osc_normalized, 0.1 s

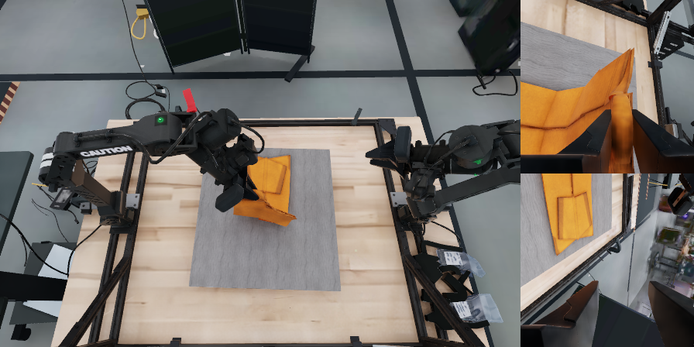R 35 -235 364, 29 80 -53, 2 55 84, 33. L -28 31 312, -35 -66 -67, -89 0 46, 12. Camera -258 13 926, 42 0 -91, -1 -100 -1

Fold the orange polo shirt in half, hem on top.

[0.000, 0.000, 0.000, 0.000, 0.000, 0.000, 0.15, 0.084, -0.006, -0.005, -0.006, 0.039, 0.002, 1.00]
